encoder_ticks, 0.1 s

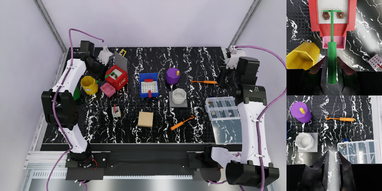R joints -7 62 73 -47 -6 -3, 296 -327 288, 81 0 -58, 1 -100 0, 11. L joints -4 104 93 -54 16 31, 407 247 152, 39 -32 -87, -63 -78 0, 16. Camera -176 11 952, 51 1 -86, 0 -100 -1
1963,2748,2883,1515,1976,2017,11,2000,3228,3107,1428,2235,2403,16

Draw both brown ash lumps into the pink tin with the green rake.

1963,2748,2883,1515,1976,2017,10,2000,3214,3097,1430,2228,2404,0
